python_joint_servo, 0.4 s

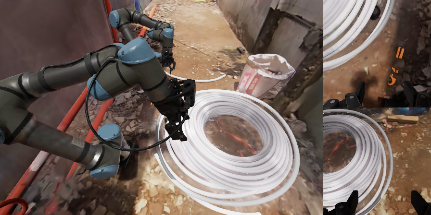R joints -72 -54 -111 -77 83 15, 380 -488 581, 50 2 -86, 3 -100 -1, 88. L joints -114 -53 -134 -82 86 49, 153 203 343, -2 -10 -99, -96 -29 5, 68. Camera 372 -802 998, -17 68 -71, 97 24 0
right.servo_j([-1.255, -0.949, -1.929, -1.345, 1.455, 0.254])
right.gripper.move(0.088)
left.servo_j([-1.983, -0.924, -2.347, -1.430, 1.498, 0.857])
left.gripper.move(0.068)

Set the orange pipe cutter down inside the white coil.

left.servo_j([-2.326, -1.015, -2.549, -1.199, 1.546, 0.781])
